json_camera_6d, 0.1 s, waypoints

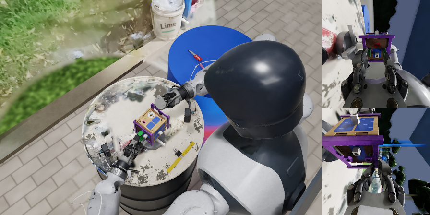R -17 -1 1191, -84 46 -29, 0 -53 -85, 9. L -103 139 1158, 43 -77 46, 0 -51 -86, 42. Camera 1192, 0 -52 -86
{"right": {"position": [-0.017, -0.001, 1.191], "rotation": [0.545, 0.711, -0.444, 0.000, -0.529, -0.848], "gripper": 0.009}, "left": {"position": [-0.103, 0.139, 1.158], "rotation": [-0.903, -0.368, 0.222, -0.001, -0.515, -0.857], "gripper": 0.042}}

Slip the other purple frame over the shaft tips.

{"right": {"position": [-0.021, 0.002, 1.189], "rotation": [0.549, 0.709, -0.443, 0.001, -0.530, -0.848], "gripper": 0.000}, "left": {"position": [-0.103, 0.139, 1.158], "rotation": [-0.902, -0.374, 0.216, 0.005, -0.509, -0.861], "gripper": 0.042}}
